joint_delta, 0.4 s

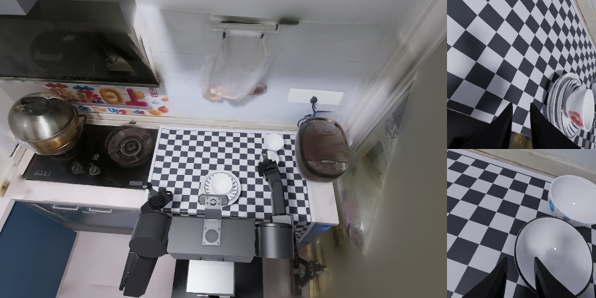R joints -11 16 4 -93 -12 13 50, 505 -223 87, 77 17 -62, 31 -94 12, 29. L joints -19 -18 3 135 49 47 -61, 275 251 124, 65 -24 -72, 40 -69 60, 19. Camera -192 -45 1345, 52 3 -85, 6 -100 0

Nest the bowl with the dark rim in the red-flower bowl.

R463489521584519507456498 L500500500500500500500501
